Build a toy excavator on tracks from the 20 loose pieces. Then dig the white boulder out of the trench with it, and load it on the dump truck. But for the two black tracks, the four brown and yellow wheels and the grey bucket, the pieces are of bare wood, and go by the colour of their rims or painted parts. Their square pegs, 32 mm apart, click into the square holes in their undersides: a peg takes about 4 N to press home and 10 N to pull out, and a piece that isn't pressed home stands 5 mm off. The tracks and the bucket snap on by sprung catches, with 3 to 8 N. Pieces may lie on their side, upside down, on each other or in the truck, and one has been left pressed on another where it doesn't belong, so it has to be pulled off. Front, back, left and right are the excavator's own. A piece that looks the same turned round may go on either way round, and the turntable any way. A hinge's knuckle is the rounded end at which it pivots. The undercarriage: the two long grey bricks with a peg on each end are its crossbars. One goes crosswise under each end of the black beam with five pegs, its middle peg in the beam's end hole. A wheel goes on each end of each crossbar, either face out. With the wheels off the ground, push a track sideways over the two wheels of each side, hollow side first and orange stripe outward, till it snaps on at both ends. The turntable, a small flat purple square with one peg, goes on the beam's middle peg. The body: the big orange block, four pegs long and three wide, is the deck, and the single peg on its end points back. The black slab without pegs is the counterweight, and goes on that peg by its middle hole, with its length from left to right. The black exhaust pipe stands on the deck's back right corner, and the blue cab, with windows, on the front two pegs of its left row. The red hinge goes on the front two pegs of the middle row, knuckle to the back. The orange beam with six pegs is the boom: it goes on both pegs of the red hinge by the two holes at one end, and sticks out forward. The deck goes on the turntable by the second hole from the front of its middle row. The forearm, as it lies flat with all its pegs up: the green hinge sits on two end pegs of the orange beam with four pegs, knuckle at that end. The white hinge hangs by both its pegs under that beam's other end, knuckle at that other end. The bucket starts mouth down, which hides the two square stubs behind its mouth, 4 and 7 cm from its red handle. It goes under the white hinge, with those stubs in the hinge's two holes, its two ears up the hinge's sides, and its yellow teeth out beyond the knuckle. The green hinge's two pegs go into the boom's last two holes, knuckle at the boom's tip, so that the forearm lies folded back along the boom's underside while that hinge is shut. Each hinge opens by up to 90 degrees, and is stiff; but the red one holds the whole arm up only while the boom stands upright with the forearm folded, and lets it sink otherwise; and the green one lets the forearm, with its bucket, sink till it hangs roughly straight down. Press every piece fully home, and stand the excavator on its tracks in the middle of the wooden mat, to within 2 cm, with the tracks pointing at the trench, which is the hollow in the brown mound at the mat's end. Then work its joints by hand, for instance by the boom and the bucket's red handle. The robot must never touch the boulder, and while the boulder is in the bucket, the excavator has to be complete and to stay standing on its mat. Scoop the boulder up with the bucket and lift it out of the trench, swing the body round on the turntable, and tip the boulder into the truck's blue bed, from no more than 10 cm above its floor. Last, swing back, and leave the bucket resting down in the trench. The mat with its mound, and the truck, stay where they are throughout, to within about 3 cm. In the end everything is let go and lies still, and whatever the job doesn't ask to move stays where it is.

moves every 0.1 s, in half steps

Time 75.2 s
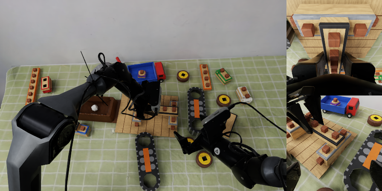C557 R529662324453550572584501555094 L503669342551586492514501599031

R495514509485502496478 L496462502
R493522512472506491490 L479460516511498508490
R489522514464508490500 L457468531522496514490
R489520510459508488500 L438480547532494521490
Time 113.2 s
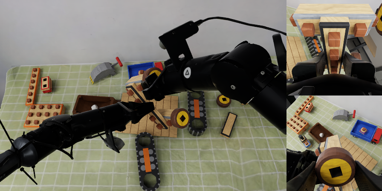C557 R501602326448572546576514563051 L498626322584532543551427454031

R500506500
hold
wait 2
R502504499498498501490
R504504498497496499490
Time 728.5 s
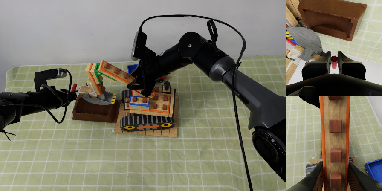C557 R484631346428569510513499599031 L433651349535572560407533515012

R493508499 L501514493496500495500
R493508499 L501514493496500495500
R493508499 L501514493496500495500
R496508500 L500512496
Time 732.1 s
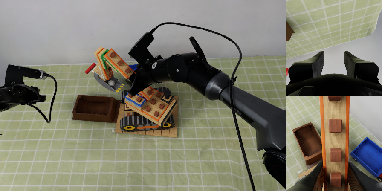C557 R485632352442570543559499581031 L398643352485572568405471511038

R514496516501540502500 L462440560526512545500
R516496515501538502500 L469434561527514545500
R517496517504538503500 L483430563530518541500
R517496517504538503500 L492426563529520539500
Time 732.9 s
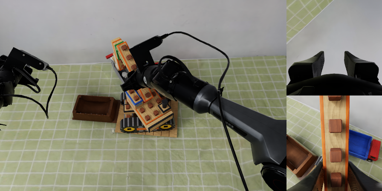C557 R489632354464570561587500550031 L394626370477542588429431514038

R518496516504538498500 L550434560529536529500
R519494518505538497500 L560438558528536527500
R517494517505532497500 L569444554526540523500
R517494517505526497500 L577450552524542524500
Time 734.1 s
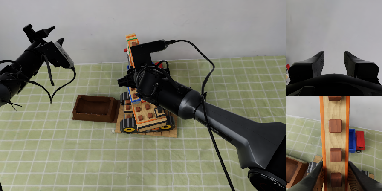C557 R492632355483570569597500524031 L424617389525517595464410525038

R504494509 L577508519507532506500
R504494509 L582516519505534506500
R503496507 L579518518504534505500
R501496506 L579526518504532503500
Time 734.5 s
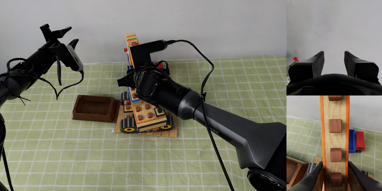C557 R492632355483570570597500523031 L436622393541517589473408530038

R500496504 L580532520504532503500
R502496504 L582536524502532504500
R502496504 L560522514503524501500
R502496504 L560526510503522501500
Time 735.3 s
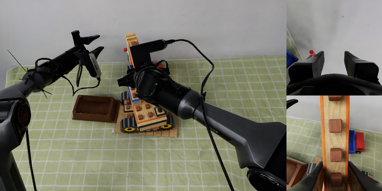C557 R492632356483570570597499524031 L455637398561519577483408537038

L556528502502520499500
L559530503503522501500
L555528501503520501500
L541516498503516501500
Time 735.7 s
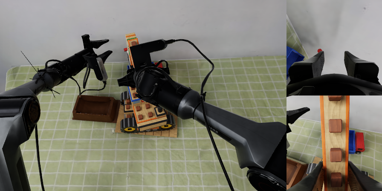C557 R492632356483570570597499524031 L462644399567520571486409538038

L534510497502514499500
L531506496502512499500
L531506496502512499500
L529504495502510499500
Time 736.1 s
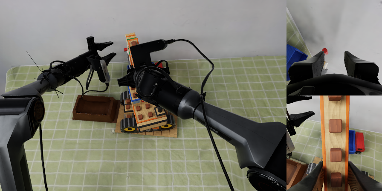C557 R492632356483570570597499524031 L465647399570520568488409539038

L527502496502510499500
L527502496502510499500
L527502496502510499500
L524502495502508499500
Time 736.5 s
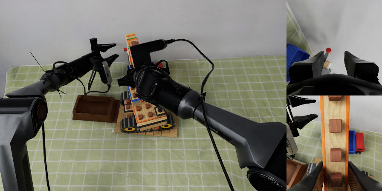C557 R492632356483570570597499524031 L467649399572520566490409539038

L520498495502508499500
L516492497502506499500
L514490496
L512490497
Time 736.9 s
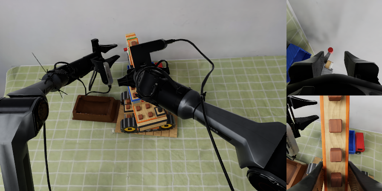C557 R492632356483570570597499524031 L468650399573521565490409540038

L512488497
L512488497
L512490497
L508494498
L504494498
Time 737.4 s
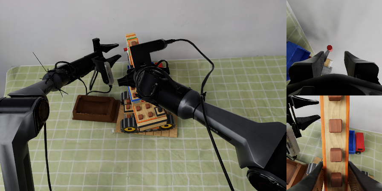C557 R492632356483570570597499524031 L469649399574520564490409539038

L500496500
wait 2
L498500501497500499500
L497504499495500498500
L503510505492498497500
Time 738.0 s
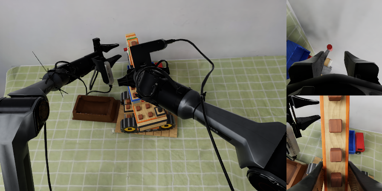C557 R492632356483570570597499524031 L470649399574520564490409541038

L510516511490498498500
L515520517490498498500
L518528520488496499500
L518528520491496500500
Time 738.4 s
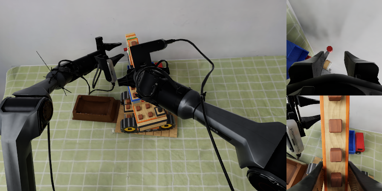C557 R492632356483570570597499524031 L473650401575521563488411544038

L516524519494496501500
L512518516
L509516515
L509516515
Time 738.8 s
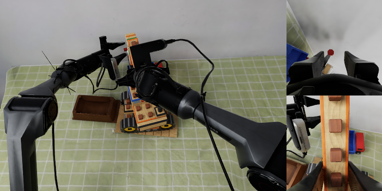C557 R492632356483570570597499524031 L475651403575521563487412545038

L509516514
L508516512
L505516511
L502514510
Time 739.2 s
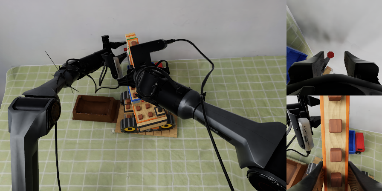C557 R492632356483570570597499524031 L477652404575521563487412545038

L499514507
L498512505
L495512504
L495512504
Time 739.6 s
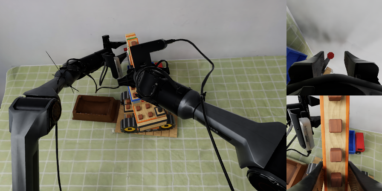C557 R492632356483570570597499524031 L477652405575522563487412545038

L495512504
L497510504
L498506501
hold
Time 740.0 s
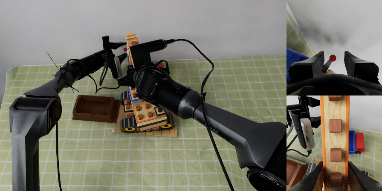C557 R492632356483570570597499524031 L477653405574523564488412546038

hold
L500502500500500500495
L500500500500500500495
L500500500500500500494
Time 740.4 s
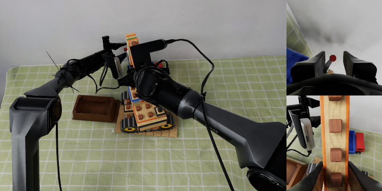C557 R492632356483570570597499524031 L477653405574523564488412546033

L500500500500500500494
L500500500500500500494
L500502500500500500494
L500500500500500500494
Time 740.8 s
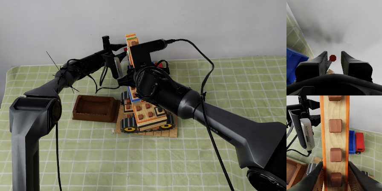C557 R492632356483570570597499524031 L477653405574523564488412546024

L500500500500500500494
L500500500500500500494
L500500500500500500494
L500500500500500500494
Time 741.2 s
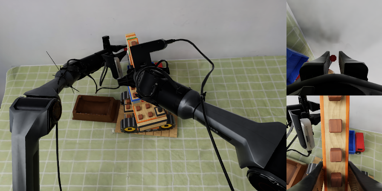C557 R492632356483570570597499524031 L477653405574523564488412546015

L500500500500500500494
L500500500500500500495
L500498500500500500495
L500500500500500500495
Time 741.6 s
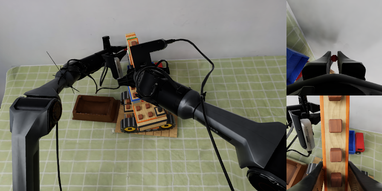C557 R492632356483570570597499524031 L477654405574523563488412546011

L500500500500500500495
L500498500500500500507
hold
hold
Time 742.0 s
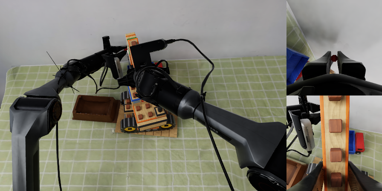C557 R492632356483570570597499524031 L477654405574523563488412546011

hold
L500496500
R500502500 L500494500
L501490502
R499502498 L501486502
R501500497 L503478501
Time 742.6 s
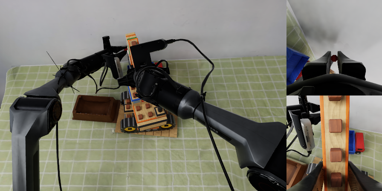C557 R492632356483570570597499524031 L477654405574524563488413547011

R501500497500502500500 L503470501502502499500
L504462500
L506456499
L505452497
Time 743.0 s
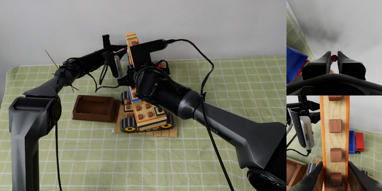C557 R492632356484569570597499524031 L477652405574525563488413548011

R501500497499502498500 L506450495506504499500
L506446499506504499500
R502502499 L505446502506504499500
R501504502 L504444503
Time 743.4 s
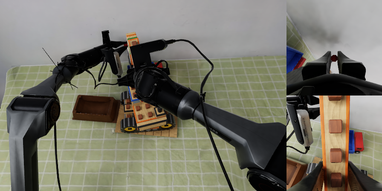C557 R492632355484570570597499523031 L478647405574525562489413548011

R499504503 L503444505
R500504504 L500444504
R498506505 L499444503
R497506504 L499446498
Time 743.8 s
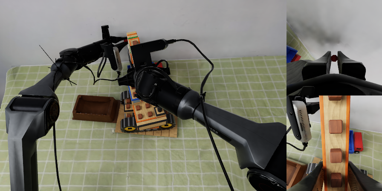C557 R492631356485569570598499522031 L478642406575524562489413548012

R497506504 L499450494
R497508504 L500452491
R497508504 L501456488
R497508504 L500462487
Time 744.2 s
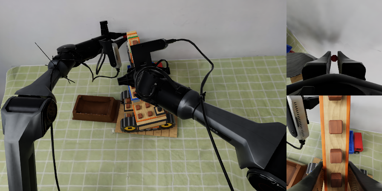C557 R492631356485569570598499522031 L478637405575523562489412547012

R497508504 L501466484
R499508503 L501468479
R499508503 L505470478
R500506500 L506472475
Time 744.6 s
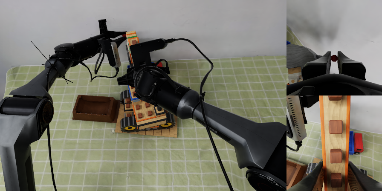C557 R492631356485569571597499523031 L478634403575524562489412547012

R500506500 L506472475
R500506500 L506474475
R500506500 L506474475
R500506500 L505478482
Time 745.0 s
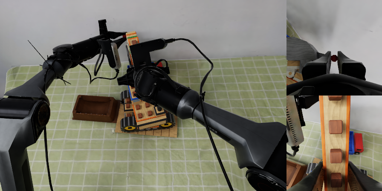C557 R492631356485569571597499523031 L479631399575524562489412547012

R500506500 L505480482
R500504500 L505482482
R500504500 L507482481
R500504500 L507482481
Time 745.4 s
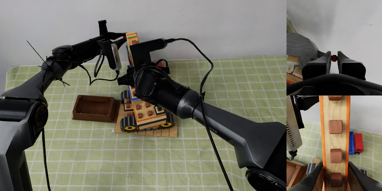C557 R492631356485569571597499523031 L480630397575524562489412547012

L505480482
L504482485
R501502497 L505484487
L504486489
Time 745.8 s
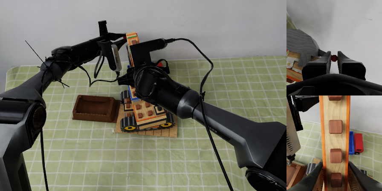C557 R492631356484569571597499523031 L480629395575524562489412547012

L503486492
L502488495
L502488495
L502488495
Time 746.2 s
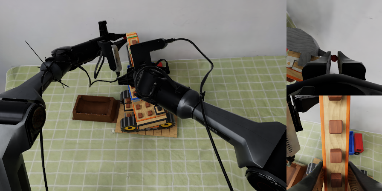C557 R492631356484569571597499523031 L480629394575524562489412547012

L503488496
L501490497
L501490497
L502492499
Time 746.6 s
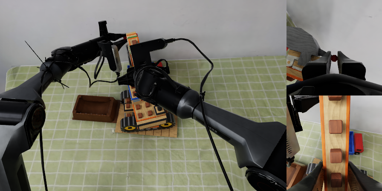C557 R492631356484569571597499523031 L480629394575524562489412546012

L500494500
L500494500
L500494500
L500496500
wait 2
